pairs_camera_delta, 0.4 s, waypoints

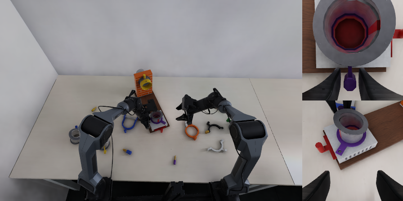R 152 73 942, -69 34 64, 11 -82 56, 61. L -23 113 983, 27 47 84, 33 78 -54, 22. Camera 929, 0 -57 -82

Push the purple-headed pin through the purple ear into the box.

R: position x=+9 y=-23 z=-21 rotation rx=+3.0 ry=+1.5 rz=+3.4 | L: position x=+2 y=-14 z=-29 rotation rx=-0.5 ry=-0.1 rz=-1.4 grip=-1
